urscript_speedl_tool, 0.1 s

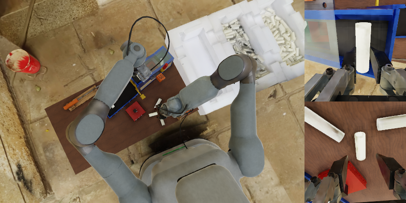R 31 1256 40, -30 95 -8, 25 0 -97, 43. L -77 1073 252, -3 100 -2, -76 -3 -65, 19. Camera 1493, 0 100 9, 100 0 0

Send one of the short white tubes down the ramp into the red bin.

speedl(in_tool([0.001, 0.000, 0.014, 0.00, 0.00, 0.00]), a=5) # right
rq_move(144) # right
speedl(in_tool([0.000, 0.000, 0.000, 0.00, 0.00, 0.00]), a=5) # left
rq_move(255) # left
